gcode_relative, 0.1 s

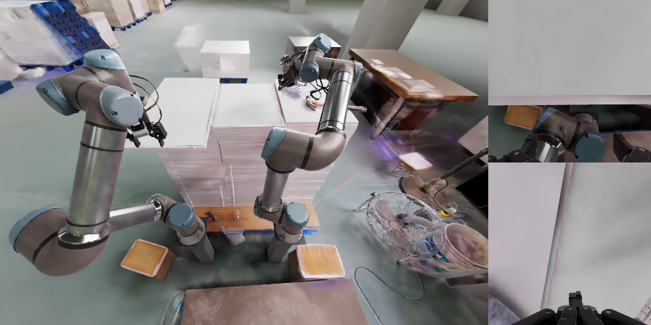R 619 -236 119, 45 37 -81, -20 93 31, 1. L 155 348 104, 0 1 -100, 0 -100 -1, 88. Camera -340 -4 567, 66 -2 -75, -2 -100 1

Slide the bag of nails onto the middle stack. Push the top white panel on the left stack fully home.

T1 G91 G1 X3.5 Y-4.7 Z0.1 A-0.4 B-0.4 C-0.1 S0.4
T2 G91 G1 X0.0 Y0.0 Z0.0 A0.0 B0.0 C0.0 S87.5
